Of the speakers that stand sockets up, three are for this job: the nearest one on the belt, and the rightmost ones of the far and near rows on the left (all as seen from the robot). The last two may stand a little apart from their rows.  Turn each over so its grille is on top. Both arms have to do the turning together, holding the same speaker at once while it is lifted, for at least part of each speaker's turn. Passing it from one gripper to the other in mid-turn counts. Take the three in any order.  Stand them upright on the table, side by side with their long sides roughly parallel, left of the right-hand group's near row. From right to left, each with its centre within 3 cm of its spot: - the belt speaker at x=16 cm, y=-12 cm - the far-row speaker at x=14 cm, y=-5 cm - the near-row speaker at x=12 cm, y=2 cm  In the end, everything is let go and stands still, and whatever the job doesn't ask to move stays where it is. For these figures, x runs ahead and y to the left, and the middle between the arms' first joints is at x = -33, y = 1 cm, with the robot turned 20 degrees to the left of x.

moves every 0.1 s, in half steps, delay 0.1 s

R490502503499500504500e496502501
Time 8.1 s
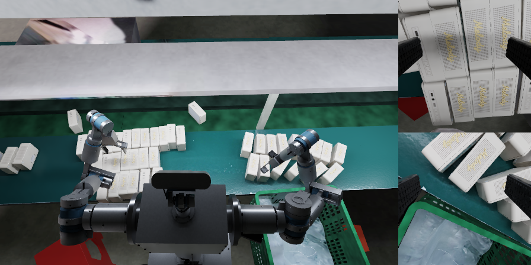C558 R596789376500597524582486556093e634764335 L389796398499600504600501499092e372767353

R459502510496498516500e484510503 L504502501
R423504516491496532500e470522505 L504502501
R390504522487496548500e457532504
R365498524483496557500e446540501
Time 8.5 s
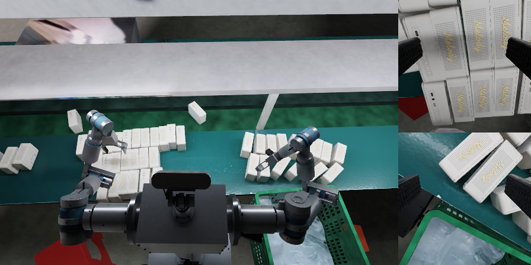C558 R582790379479596517582508557093e628768335 L389796398499600504600501499092e372767353

R350488527478498567500e437544499
R342476531474504576500e429548492
R345468534471508579500e421550485
R359462539467512580500e418546482
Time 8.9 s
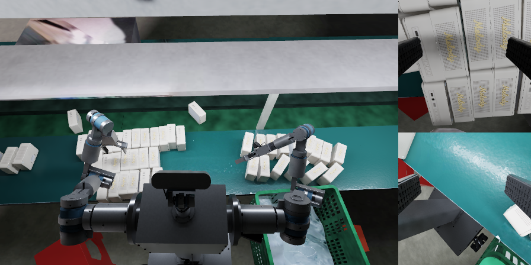C558 R554787384437578503568553551093e617776334 L389796398499600504600501499092e372767353

R376458546465516579500e418542476
R397462553463520573500e419536473
R420472554463520565500e426530474
R438484551465520558500e434524473
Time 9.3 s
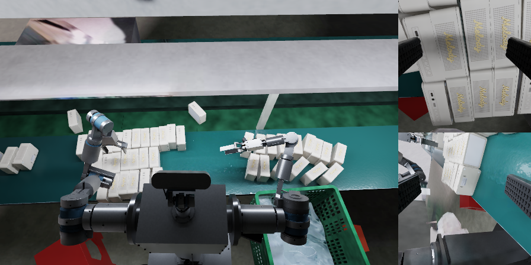C558 R529780394405532499531592524093e600785329 L389796398499600504600501499092e372767353

R455492544470518546500e445518474
R471498536476514532500e460512483
R483500521485508519500e476506488
R493498510494504508500e490502495
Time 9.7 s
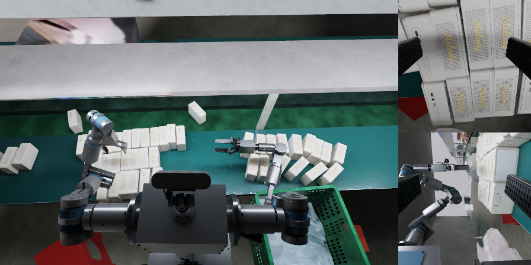C558 R520780402400504506504600502093e590788324 L389796398499600504600501499092e372767353

R499496504
R499494504
R499494504
R499496504
R499496504
R499496504
R499496504
R499496504
R499494504
R499494502
hold
hold
R499498504
R499498504
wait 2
L510502499e502500501
L534506496498500499500e512500505
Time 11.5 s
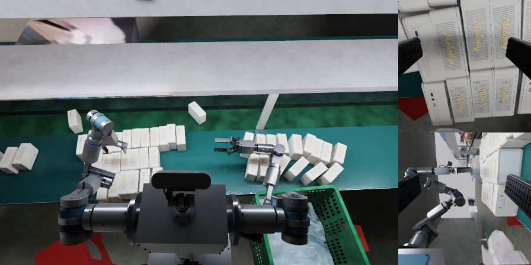C558 R520780403400502508502600500093e589789324 L389796398499600504600501499092e372767353

L566512489493502498500e524500510
L594518481491502496500e532500511
L612520470491502496500e539502514
L619520457489504497500e544500514
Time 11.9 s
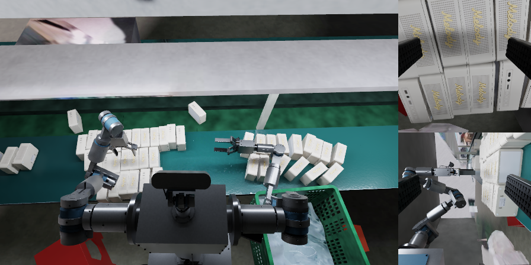C558 R520780403400502508502600500093e589789324 L408800394501600498600499500092e378767355

L618520449487504500500e548498515
L612518440488504501500e548498513
L599514438488502501500e545496512
L577512442490502503500e538496510
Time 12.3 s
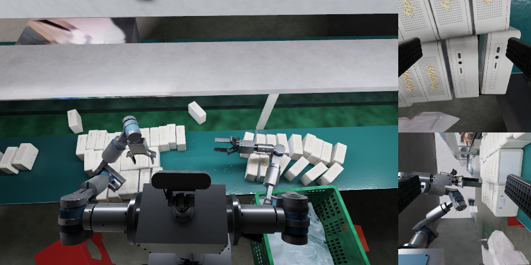C558 R520780403400502508502600500093e589789324 L430804383501599489600499499092e387767358

L555508453492502502500e531498506
L531504472e520498503
L512502490e507498502
hold
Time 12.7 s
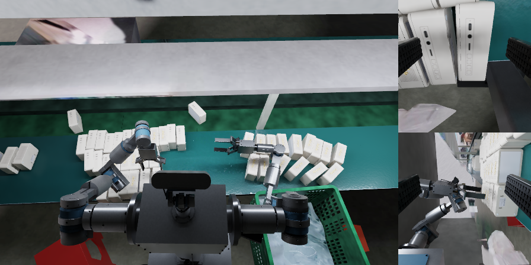C558 R520780403400502508502600500093e589789324 L440805376499599485600500498092e392767359

hold
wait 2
L504514501499500504500e506500500
L509544502500498513500e512504499
L507548502500498515500e512506497
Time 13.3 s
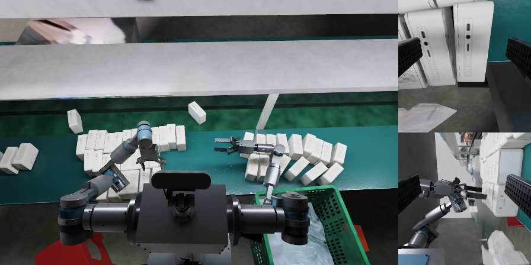C558 R520780403400502508502600500093e589789324 L441808376497599485600503499092e393767359

L502524501500500506500e506502498
L500504500
hold
hold
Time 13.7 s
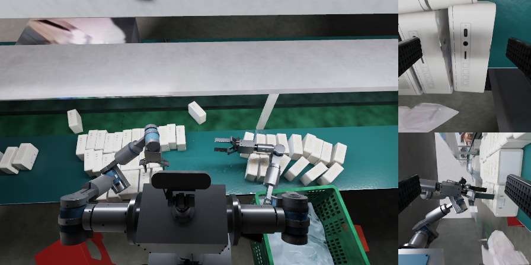C558 R520780403400502508502600500093e589789324 L442813376492598485600508499092e394767359

hold
L500500500500500500460
L498498501500500500460
L498500501500500500468
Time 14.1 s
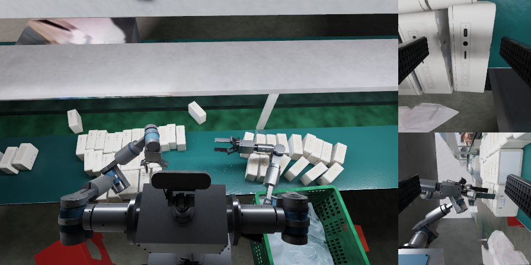C558 R520780403400502508502600500093e589789324 L442813376492598485600508499071e394767359

L500502500500500500487
L500502500e487492506
L500504500e486492508
L498504501
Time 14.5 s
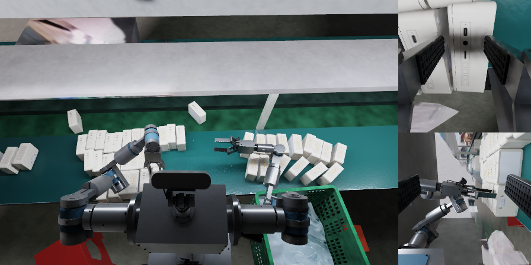C558 R520780403400502508502600500093e589789324 L442813375492598484600507499048e393767359

L500504500
hold
L500504500
L500504500
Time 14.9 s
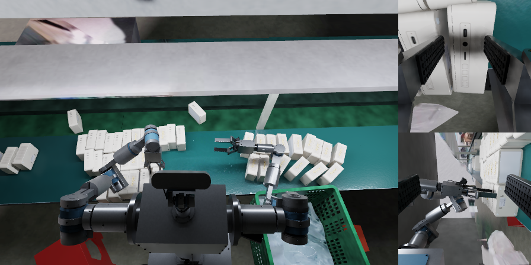C558 R520780403400502508502600500093e589789324 L442814376493599484600507499048e392767359

L500504500
L500500500
L500500500
hold
L500498500
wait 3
L502502499
L504504499
L504502501
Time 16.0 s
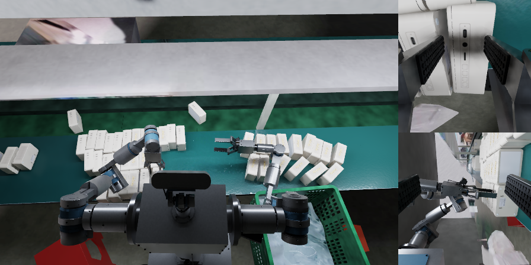C558 R520780403400502508502600500093e589789324 L442814376493599485600507499048e392767359

L504500501
L504500499
L504502499
L504502501
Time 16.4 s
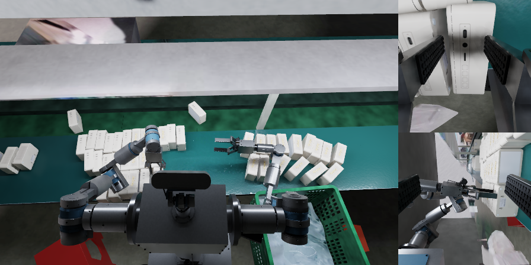C558 R520780403400502508502600500093e589789324 L443814376493599485600507499048e393766359

L506500500
L506500500
L504502499
hold
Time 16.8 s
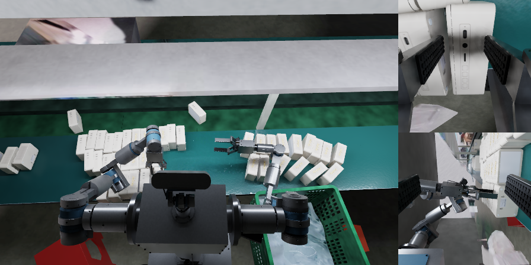C558 R520780403400502508502600500093e589789324 L444814376493599485600507499048e394766359

L504502499499500498500
L506502500500500494500
L504502501500500494500
L502504499499500496500
